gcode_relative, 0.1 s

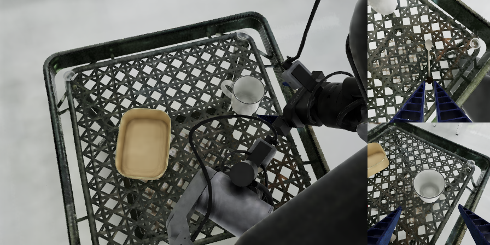R 312 -226 114, 70 21 -68, 30 -96 0, 103. L 192 -50 91, 14 -42 -90, -95 -33 0, 18. Camera 80 183 958, 33 -23 -92, -57 -82 0

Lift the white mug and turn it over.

T1 G91 G1 X6.5 Y1.9 Z-7.8
T2 G91 G1 X0.0 Y0.0 Z0.0 A0.0 B0.0 C0.0 S18.0
